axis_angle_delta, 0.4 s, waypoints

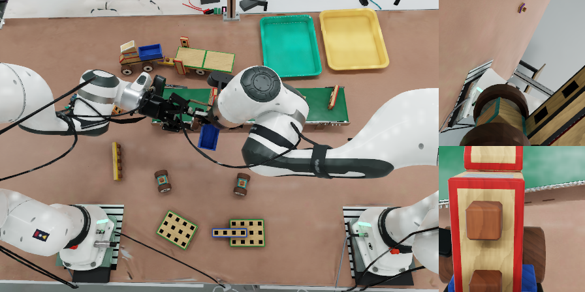R 285 60 299, 19 32 -93, -11 -94 -34, 53. L 314 120 256, -29 -93 -24, 42 -35 84, 52. Camera -22 4 1024, 31 4 -95, 1 -100 -4

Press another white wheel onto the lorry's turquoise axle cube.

right position: 0.0 0.0 0.0; gripper: 1.2
left position: -0.1 -0.8 -0.3; rotation: -0.98 -0.09 0.15 0.1; gripper: 1.2
